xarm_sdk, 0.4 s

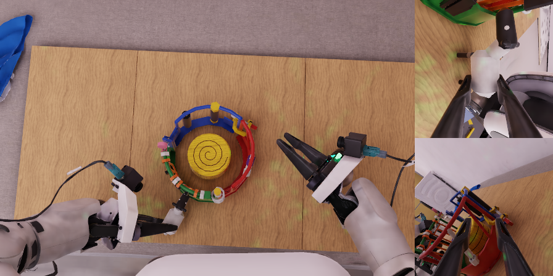R 303 -111 112, 71 71 -3, 48 -51 -72, 26. L 175 96 58, -1 -81 -59, -33 -55 77, 27. Camera 141 26 1058, 18 0 -98, -3 -100 0
right.set_servo_cartesian([302.9, -111.0, 112.1, -92.4, -44.1, -43.3])
right.set_gripper_position(530)
left.set_servo_cartesian([175.0, 95.6, 57.8, 127.4, -15.3, -12.4])
left.set_gripper_position(547)

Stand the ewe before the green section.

right.set_servo_cartesian([302.7, -111.0, 112.2, -92.3, -44.1, -43.4])
right.set_gripper_position(515)
left.set_servo_cartesian([181.3, 92.1, 55.8, 127.5, -15.2, -12.4])
left.set_gripper_position(0)
